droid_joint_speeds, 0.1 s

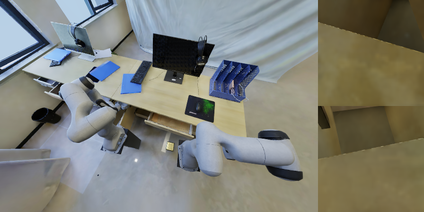R joints -87 73 8 -108 93 108 59, 275 -711 -142, 98 5 -18, 0 97 25, 0. L joints 52 76 -9 -111 -95 102 30, 437 424 -144, 80 -60 -6, 54 75 -38, 0. Camera -90 -80 867, 46 9 -88, 19 -98 0

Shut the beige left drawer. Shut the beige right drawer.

[0.01, 0.01, -0.05, 0.04, -0.02, 0.05, 0.10, 1.00, 0.01, 0.01, 0.07, 0.02, 0.02, 0.04, -0.07, 1.00]
